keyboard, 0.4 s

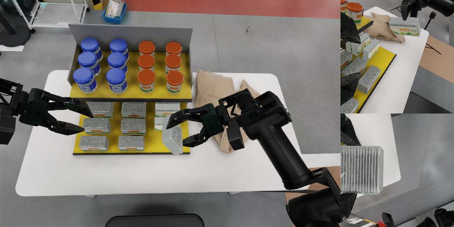R 40 616 222, -83 51 -22, -56 -74 37, 77. L -214 576 247, 75 67 0, -59 66 -47, 55. Camera 866, 5 89 44, 100 -6 0

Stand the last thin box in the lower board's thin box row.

R> a27 f9 i15 q6 l2 x40 L> d38 r6 s5 i10 e13 j1
